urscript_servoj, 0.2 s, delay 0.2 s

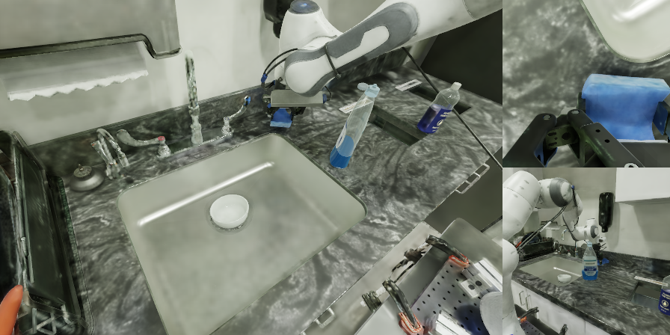R joints 2 40 1 -91 -14 139 46, 729 12 34, 13 -14 -98, 57 82 -5, 63. Camera 253 535 492, 54 -46 -70, -59 -80 8
servoj([0.0322, 0.6970, 0.0210, -1.5966, -0.2381, 2.4223, 0.7982])
rq_move(72)

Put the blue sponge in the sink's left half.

servoj([0.0136, 0.6543, 0.0409, -1.6249, -0.2222, 2.3961, 0.7701])
rq_move(189)
